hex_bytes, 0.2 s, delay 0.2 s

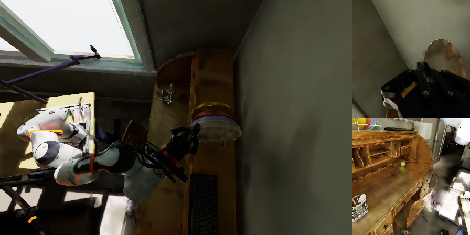R 77 580 130, 69 -13 71, 68 46 -57, 9. Camera 1270, 0 96 28, 100 0 0

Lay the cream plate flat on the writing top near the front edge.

7FC8027FA800800800FFF
